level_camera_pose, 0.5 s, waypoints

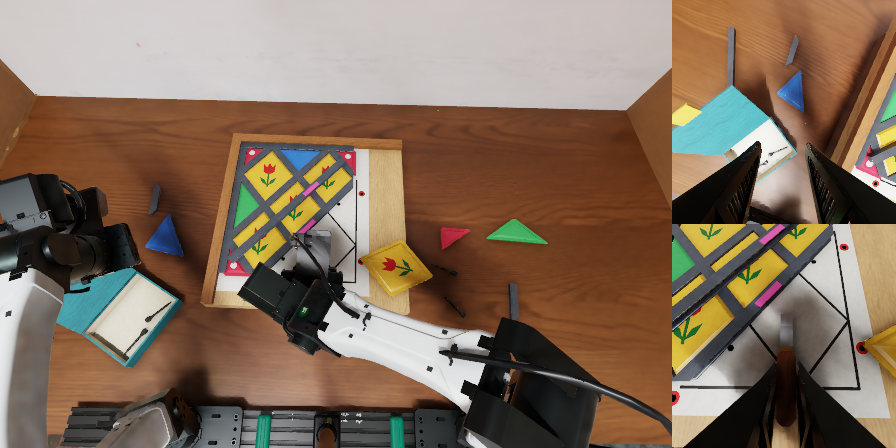R -29 658 217, 3 77 64, 100 -1 -4, 18. L -353 577 223, -15 91 39, 93 0 36, 44. Camera 751, 1 90 43, 100 -2 0
R493664304503577564600499496018 L412644306485591539593500536044

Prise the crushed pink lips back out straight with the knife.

R493662304501576565600502496042
